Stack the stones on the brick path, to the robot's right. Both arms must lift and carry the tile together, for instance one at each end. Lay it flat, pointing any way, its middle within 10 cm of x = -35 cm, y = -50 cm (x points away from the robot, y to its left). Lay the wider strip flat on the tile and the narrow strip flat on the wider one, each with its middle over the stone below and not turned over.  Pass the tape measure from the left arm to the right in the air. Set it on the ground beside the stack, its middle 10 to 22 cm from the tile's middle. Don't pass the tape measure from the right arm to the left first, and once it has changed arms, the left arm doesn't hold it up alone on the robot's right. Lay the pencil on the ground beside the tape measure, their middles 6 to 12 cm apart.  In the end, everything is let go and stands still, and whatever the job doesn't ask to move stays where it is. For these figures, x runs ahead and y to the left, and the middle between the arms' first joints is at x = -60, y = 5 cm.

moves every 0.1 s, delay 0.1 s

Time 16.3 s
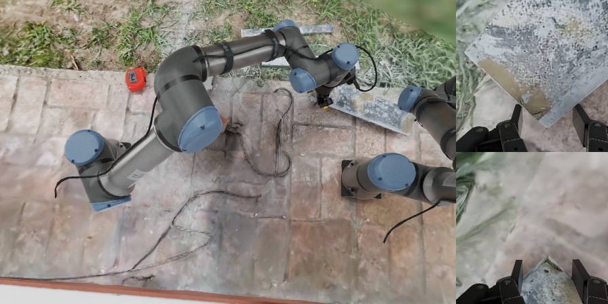C578 R681769345501600500541500409051 L586770359499600500541500409052

R508503489 L515501487
R507506490 L515503487
R508507490 L515503487
R506509491 L514505488
R506509492 L513506490
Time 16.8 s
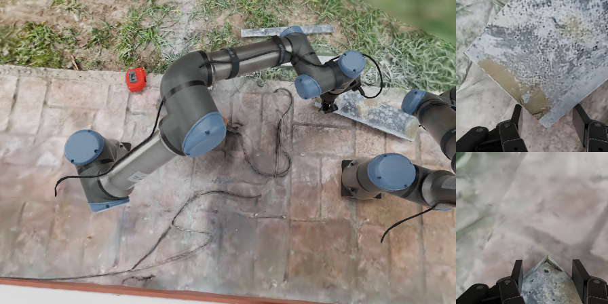C578 R685772341501600500541500409051 L590772355499600500541500409052

R501507495 L509505493
R500506498 L507503496
R498506500 L505503497
R498506500 L505503498
R497505500 L505503498
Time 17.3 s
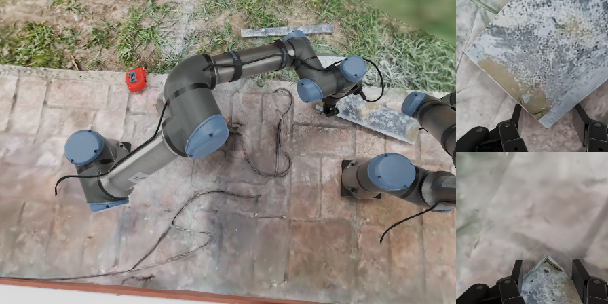C578 R686775340501600500541500409051 L592775354499600500541500409052

R497504500 L505502498
R497504499 L505503498
R496503499499500501522 L505502498500500499520
R500500500500500500522 L500500500500500500520
R500500500500500500523 L500500500500500500524
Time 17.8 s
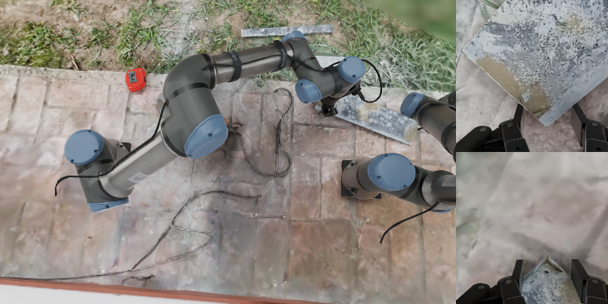C578 R686776339500600500541500409056 L591775354499600500541500409054

R501500500500500500516 L499501499500500500518
L496502499
hold
hold
hold
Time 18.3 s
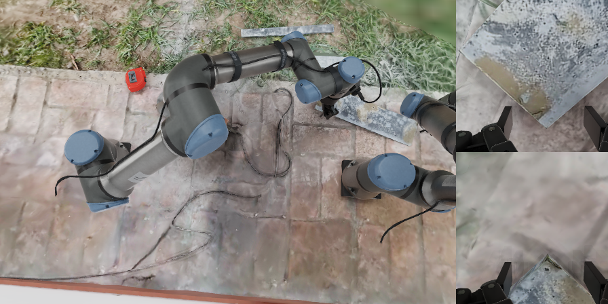C578 R686776339500600500541500409072 L591776354499600500541500409072

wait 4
R500498500 L500498500
R500497500 L500497500
R500493500 L500493500
R500490500 L501490500
R500488501 L501487500
R500488501 L501488500
R500489500501500500516 L500488500500500500515
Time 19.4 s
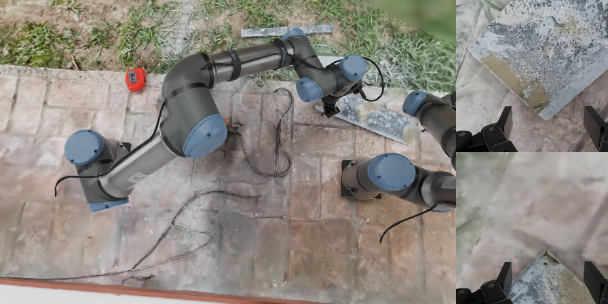C578 R686771339500600500541500409072 L591771354499600500541500409072

R500488500501500500516 L500488500500500500515
R500488500500500500515 L500487500500500500515
R500488500 L501488500
R500493500 L501492500
R500497500 L501496500
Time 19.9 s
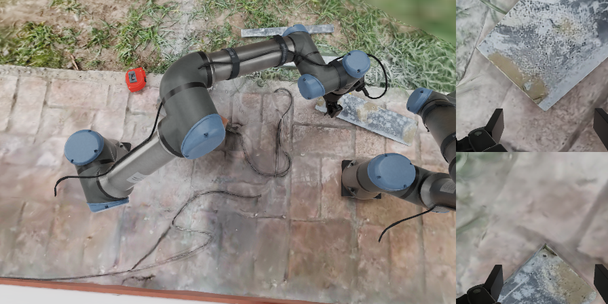C578 R686767339500600500541500409088 L591767354499600500541500409087

hold
hold
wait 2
R499504499501500500482 L501503501500501500483
R498509498500501500482 L502506502500501499483
R497513497500502500483 L503510502500501499483
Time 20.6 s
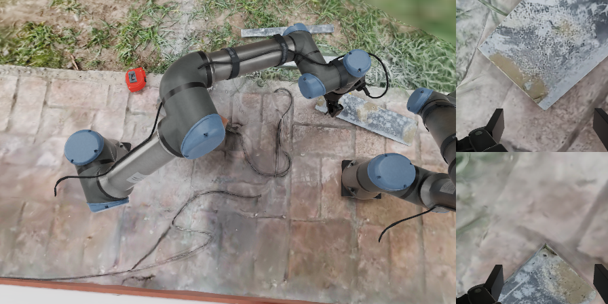C578 R685768339500600500541500409071 L591767354500600500540500409070

R498513498 L502512501
R499514498 L500513500500501500500
R499514498499501501500 L500513500500502500500
R499514498 L499513500
R500513499 L500512500
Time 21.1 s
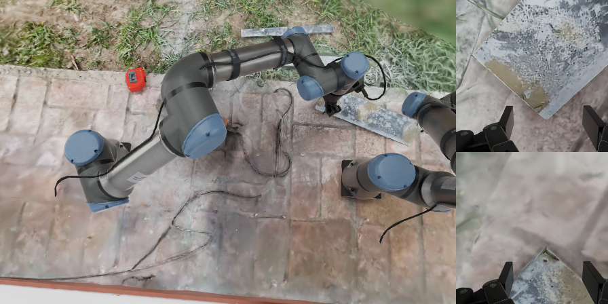C578 R685774339500600500539500408070 L592771354500600500539500408070

R500509499 L500509500
R500507499 L499509500
R500506499 L499509500
R500507499 L499509500
R500506498 L499509500
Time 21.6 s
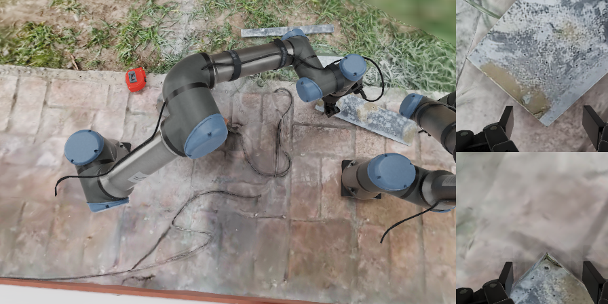C578 R685777339500600500539500408070 L592774354500600500539500408070

R499505498 L499507500
R500504498 L499507500
R500502499500500500493 L499505500500500500493
R500501499500500500493 L500504500500500500493
R499501499500500500488 L499503500500500500487
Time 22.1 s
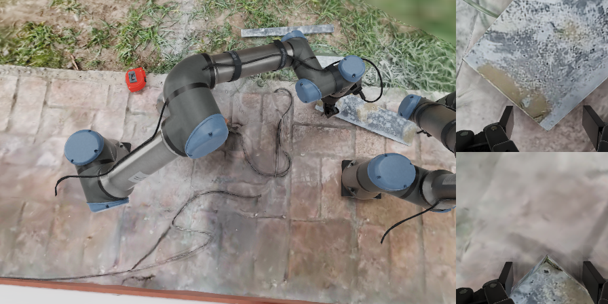C578 R685778339500600500539500408063 L592775354500600500539500408063

R499501499500500500494 L500501500500500500494
R500500500500500500488 L499502500500500500488
R500499500500500500493 L500500500500500500493
R500498500500500500488 L500499500500500500488
R500497500500500500489 L500498500500500500488
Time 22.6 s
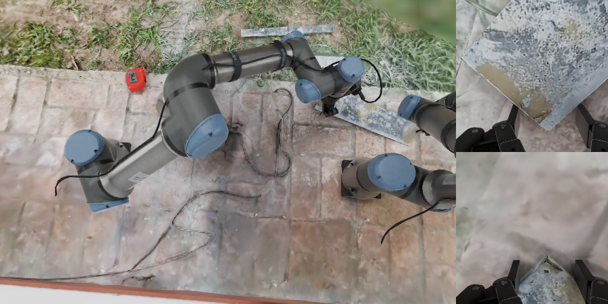C578 R685778338500600500539500408055 L592776354500600500539500408057

R499497500500500500490 L501497500500500500488
R499496501500500500490 L502495500
R499496501 L502494500
R498495501 L503494500
R498493501 L502492500
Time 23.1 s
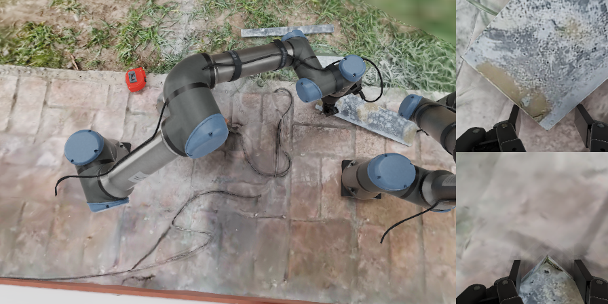C578 R685776338500600499539499408054 L591774354499600500539500408056

R498491502 L503489500
R498489501 L503486499
R498487502 L503483499
R498491501 L503487499
R498496502 L503492499
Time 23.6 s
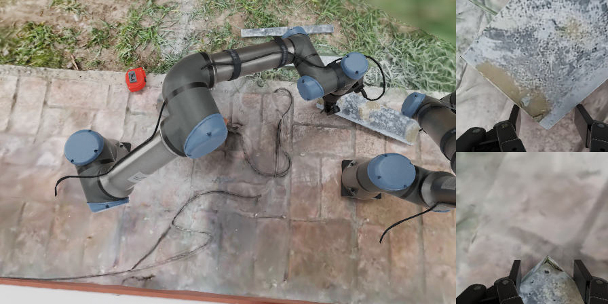C578 R685772338500600499539499408054 L591770355499600500539500408056

L503496499
L503496499
L503496499
L503496499
L503496499
L503496499
L503496499
L503496499
L503496499
L503496499
L503496499
R500500500 L505496498
R502500498 L506496496
R504500496 L509496494
R506500495 L510499492
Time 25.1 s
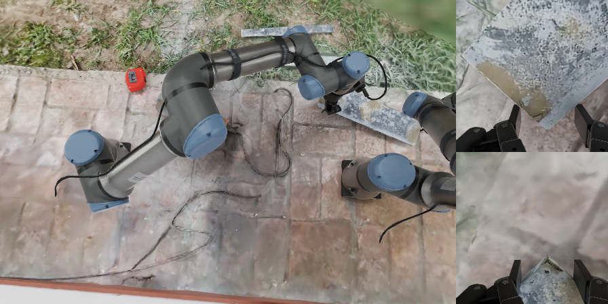C578 R686772337500600499539499408054 L592770354499600500539500408055

R508500493 L512499490
R509500492 L514499488
R510500491 L514499488
R510500491 L515499488
R510500491 L515499488
